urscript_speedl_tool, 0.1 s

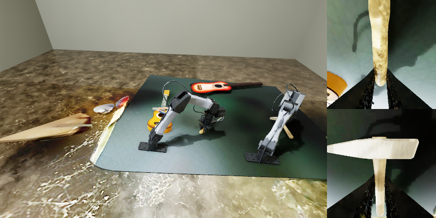R 922 857 1022, 0 100 -1, 98 0 -18, 21. L 293 867 956, -14 98 13, 63 19 -75, 24. Camera 914, 0 57 82, 100 0 0

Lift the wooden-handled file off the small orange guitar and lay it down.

speedl(in_tool([0.004, 0.013, 0.057, 0.00, -0.01, -0.05]), a=5) # right
rq_move(255) # right
speedl(in_tool([-0.002, 0.012, 0.055, 0.02, 0.02, -0.02]), a=5) # left
rq_move(255) # left
